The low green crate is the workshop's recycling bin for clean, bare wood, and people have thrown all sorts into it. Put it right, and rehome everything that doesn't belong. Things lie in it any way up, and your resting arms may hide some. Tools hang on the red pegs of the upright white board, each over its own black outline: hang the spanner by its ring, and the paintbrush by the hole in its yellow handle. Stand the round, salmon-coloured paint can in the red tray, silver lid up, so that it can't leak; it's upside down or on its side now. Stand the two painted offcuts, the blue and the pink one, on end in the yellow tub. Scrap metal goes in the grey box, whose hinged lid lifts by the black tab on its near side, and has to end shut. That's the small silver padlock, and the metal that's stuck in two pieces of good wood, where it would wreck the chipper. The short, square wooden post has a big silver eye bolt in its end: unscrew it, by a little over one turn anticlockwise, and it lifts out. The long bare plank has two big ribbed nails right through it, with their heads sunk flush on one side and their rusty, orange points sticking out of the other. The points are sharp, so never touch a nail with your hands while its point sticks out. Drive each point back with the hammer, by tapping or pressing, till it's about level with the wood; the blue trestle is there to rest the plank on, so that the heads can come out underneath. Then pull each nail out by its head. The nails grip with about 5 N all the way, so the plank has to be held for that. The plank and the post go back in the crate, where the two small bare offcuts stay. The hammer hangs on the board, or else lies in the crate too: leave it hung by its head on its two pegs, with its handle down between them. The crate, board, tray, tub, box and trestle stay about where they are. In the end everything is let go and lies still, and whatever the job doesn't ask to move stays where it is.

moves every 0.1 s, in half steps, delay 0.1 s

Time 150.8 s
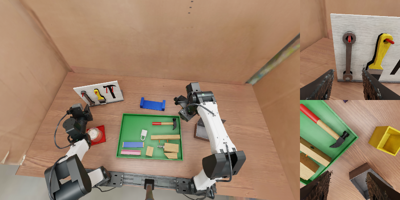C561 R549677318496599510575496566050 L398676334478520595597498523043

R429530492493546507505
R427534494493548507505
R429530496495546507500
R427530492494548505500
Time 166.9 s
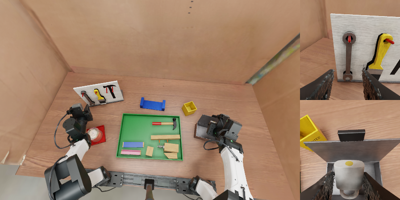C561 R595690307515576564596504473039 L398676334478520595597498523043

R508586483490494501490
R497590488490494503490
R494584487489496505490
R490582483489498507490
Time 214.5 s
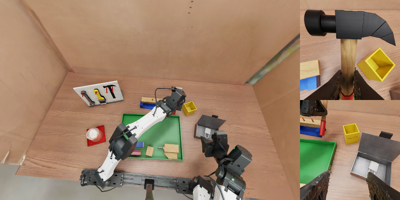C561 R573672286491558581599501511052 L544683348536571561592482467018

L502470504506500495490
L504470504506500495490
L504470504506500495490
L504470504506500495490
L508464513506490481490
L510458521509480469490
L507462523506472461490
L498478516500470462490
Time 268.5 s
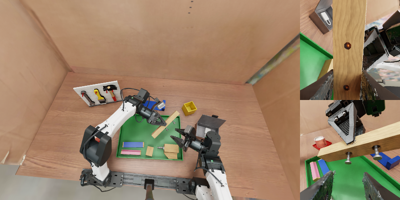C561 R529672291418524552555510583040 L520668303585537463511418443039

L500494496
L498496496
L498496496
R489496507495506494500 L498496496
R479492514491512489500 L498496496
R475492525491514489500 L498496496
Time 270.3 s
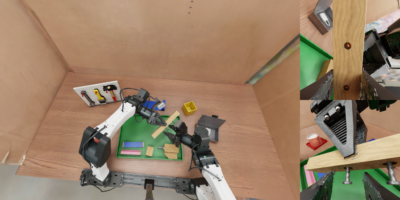C561 R521673296423534554560510579040 L520667302586536463510418443039

R504508498
R504508498
R502508498
R502506498
R502508498
R502506498
R502508498
R504508498
R502508498
R502508498
R502508498
R502508498
R502508498
R502508498
R502508498
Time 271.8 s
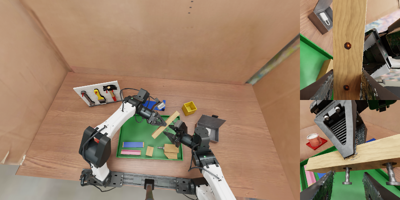C561 R521673296423534554560511579040 L520667302586536463510418443039

R502506498
R502506498
R502504500
R502504500
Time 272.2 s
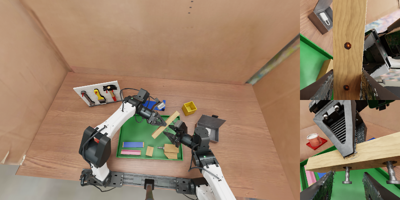C561 R521673296423534554560512579040 L520667302586536463510418443039

R502504498
R502504500
R502504500
hold
R502504500500500500495
R502504500500500500495
R502502498500500500494
R500502498500500500494
R500502498500500500494
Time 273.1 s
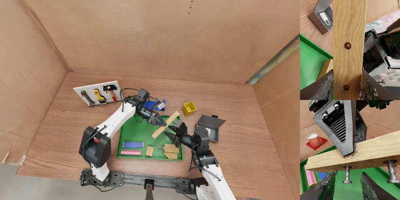C561 R521674296423535554560512579033 L520667302586536463510418443039

R500502500500500500494
R502500500500500500494
R502500500500500500494
R502500500500500500494
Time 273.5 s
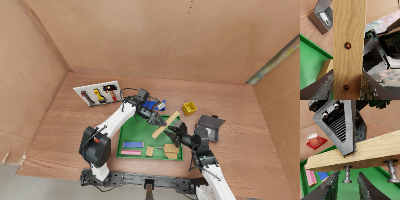C561 R521674296423535554560512579024 L520667302586536463510418443039

R500500500500500500494
R500500500500500500494
R500500500500500500494
R500500500500500500494
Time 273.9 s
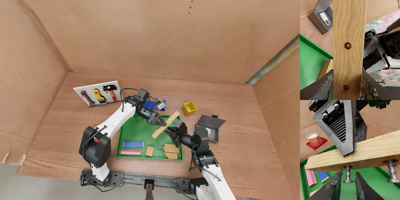C561 R521674296423535554560512579016 L520667302586536463510418443039

R500500500500500500495
R502500500500500500495
R502500500500500500495
R500500500500500500495
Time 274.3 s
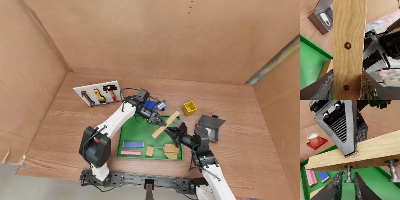C561 R521674296423535554560512579013 L520667302586536463510419443039

R500500500500500500507
R500500500
hold
hold
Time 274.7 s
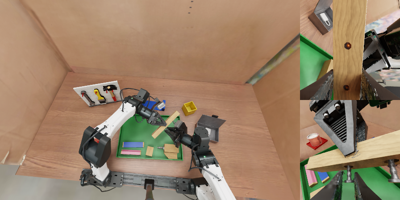C561 R521674296423535554560512579013 L520667302586536463510419443039

R504510498496502498500 L493498509498498502490
R507520493492502499500 L486498518500494502490
R509522489492502499500 L486494522504494500490
R512524485494502497500 L489490523508494497490
R520528480494502497500 L489490523506494497490
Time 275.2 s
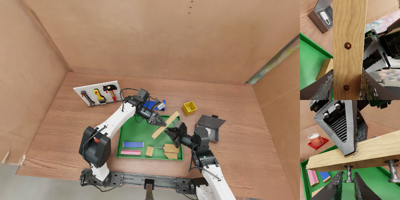C561 R521674295423535553560514579013 L519667302585537463511418444039

R524526477 L490486519506496497490
R521522475498498498500 L496486515506496495490
R517514476 L498484514506498495490
R509502477504492502500 L498486514506498495490
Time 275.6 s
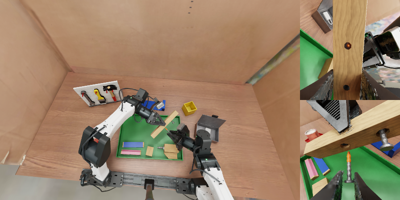C561 R525679292425539554563517575014 L518668303585538464513418444039

R504496481506490501500 L497486512506498495490
R504496483506492501500 L497486512506498495490
R506498485506492501500 L497486512506498495490
R506498485506494501500 L497486512506498495490
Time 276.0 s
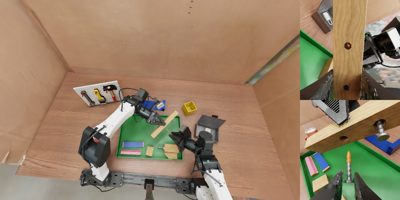C561 R527680291425539554563517575014 L518668303585538464513418444039

R501494490506492501500 L499488510506500495490
R497490492506492501500 L501490508504500496490
R495490494506492501500 L503490508504500496490
R495490494506494501500 L501490508504500496490
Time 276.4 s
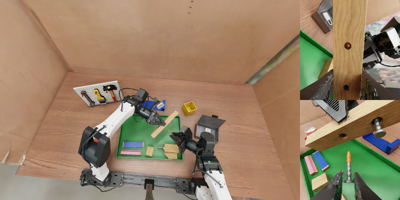C561 R528680290425538555563515576014 L518668303585538464513418444039

R495490494504494502500 L501492508
R495492494504494502500 L501492508
R495490494504494502500 L501492508
R495490494504494502500 L501492508
R495490494504494502500 L501492508
R495490494504494502500 L501492508
R495490494504494502500 L501492508
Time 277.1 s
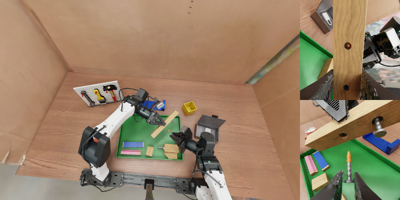C561 R528680290425538554563515576014 L518667303586537464512418444039

R496490496504496502500 L501494508
R498492498 L501496506
R498494500 L501496506
R500496500 L499496506
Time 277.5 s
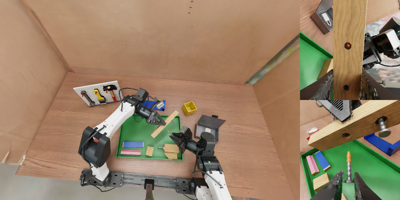C561 R528679290424537553562515577014 L519667303586537464512418444039

R500496500 L499498506
R500496500 L501496506
L501498506
L501498506
L501498506
L501498506
L499498506
L498498504
L498498504
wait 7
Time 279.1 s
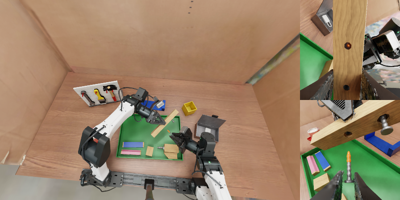C561 R528679290424537553561515578014 L518666304586537465511419442039

hold
R518506518499504488500
R536512534496510478500
R556514552496514466500
R569516561497514458500
R558512550502510464500
